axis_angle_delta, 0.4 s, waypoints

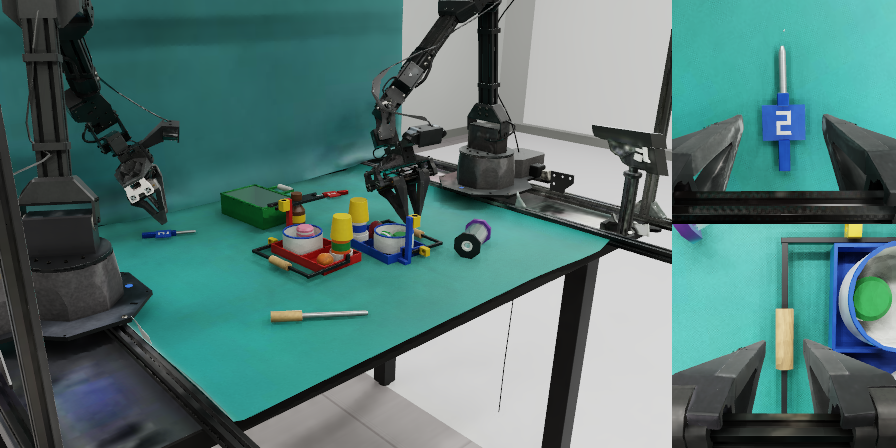R -63 -163 49, -44 2 -90, 6 100 0, 25. L 250 214 52, -19 -40 -90, -89 45 -1, 54. Camera -876 703 463, 72 -60 -35, -64 -77 0

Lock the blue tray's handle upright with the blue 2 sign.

right position: -1.5 0.1 -3.3; rotation: 0.76 -0.58 0.29 0.6; gripper: 2.5
left position: 0.3 0.1 -3.8; rotation: 0.26 0.31 0.92 0.7
